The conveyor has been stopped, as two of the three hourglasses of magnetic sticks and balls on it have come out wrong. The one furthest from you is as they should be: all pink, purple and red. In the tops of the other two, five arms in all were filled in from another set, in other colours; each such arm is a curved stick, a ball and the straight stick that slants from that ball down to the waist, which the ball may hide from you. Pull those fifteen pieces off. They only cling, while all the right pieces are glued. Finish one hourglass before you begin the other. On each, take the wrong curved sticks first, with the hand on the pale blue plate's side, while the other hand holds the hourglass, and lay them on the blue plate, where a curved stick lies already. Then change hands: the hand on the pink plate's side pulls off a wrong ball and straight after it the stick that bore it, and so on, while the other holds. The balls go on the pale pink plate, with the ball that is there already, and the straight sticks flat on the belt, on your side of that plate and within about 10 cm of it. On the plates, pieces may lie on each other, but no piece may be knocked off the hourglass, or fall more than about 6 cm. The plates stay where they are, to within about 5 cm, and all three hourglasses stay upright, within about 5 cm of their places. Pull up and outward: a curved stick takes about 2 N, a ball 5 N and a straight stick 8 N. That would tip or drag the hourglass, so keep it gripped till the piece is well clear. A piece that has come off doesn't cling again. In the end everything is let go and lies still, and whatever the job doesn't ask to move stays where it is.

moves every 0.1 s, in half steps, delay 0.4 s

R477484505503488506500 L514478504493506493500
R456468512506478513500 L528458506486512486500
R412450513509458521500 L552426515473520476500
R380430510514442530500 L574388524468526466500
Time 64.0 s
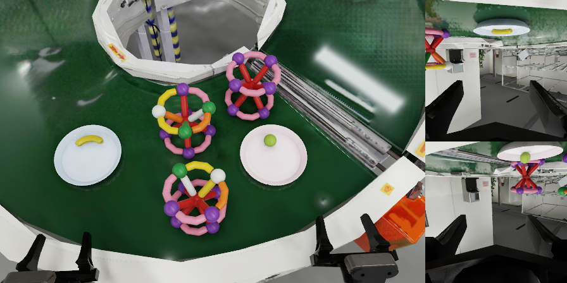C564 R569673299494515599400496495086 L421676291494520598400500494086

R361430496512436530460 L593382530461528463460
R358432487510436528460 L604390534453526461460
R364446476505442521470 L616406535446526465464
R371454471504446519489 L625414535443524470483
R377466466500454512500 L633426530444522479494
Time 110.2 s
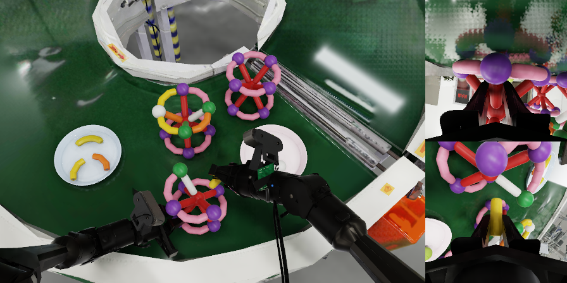C564 R504673319442572538424436504016 L487700308578543545446509584017

R613538481552424428490
R623546482550424424490
R626552480547424421490
R622558476539422418490
R619564471533420416490
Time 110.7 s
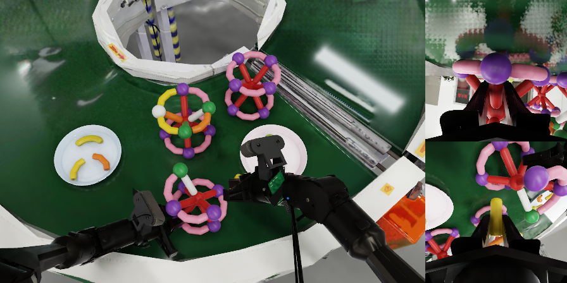C564 R515673316449578536416464459016 L487700308578543545446509584017

R607568468525416415490
R597570466517414416490
R583572469511410417490
R571572469505408418490
R552576473499404419490
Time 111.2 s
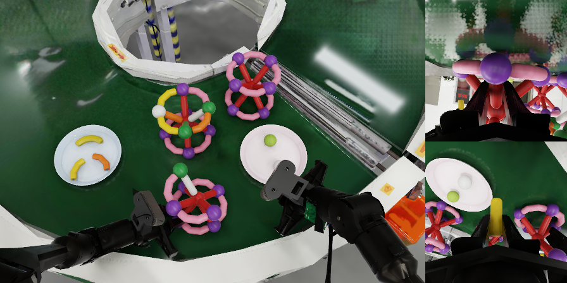C564 R539679313472586542449524417016 L487700308578543545446509584017

R537578477494400421490
R518576486492398422490
R503574492492396424490
R482566500494394427490
R465562505495392429490
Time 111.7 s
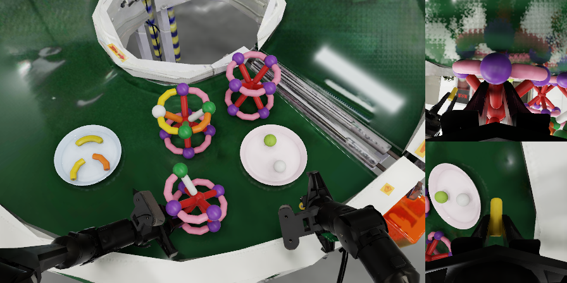C564 R552688308493591541525541413016 L487700308578543545446509584017

R438550514503394434490
R416538523510396439490
R406522526518412454490
R406514526523426465490
R444526515518450474490
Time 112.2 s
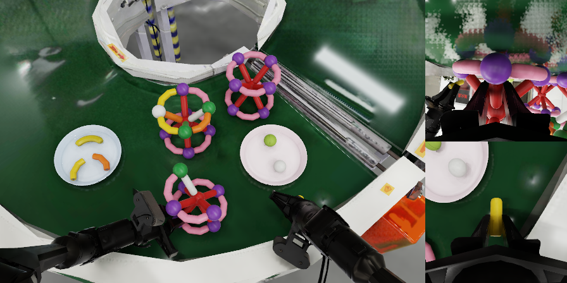C564 R547698308505591541588515456016 L487700308578543545446509584017

R475542505511470477490
R506548499505484480490
R527552491499492480490
R530536490499494480514
R527520493498496482511
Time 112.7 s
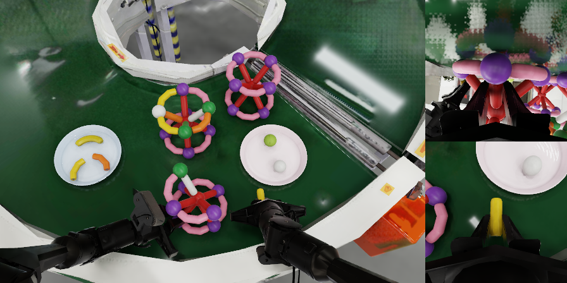C564 R527701312498584554600499507016 L487700308578543545446509584017

R507490481497498494508
R488466466495498507500
R492470471
R506488483
R521508493500498486500
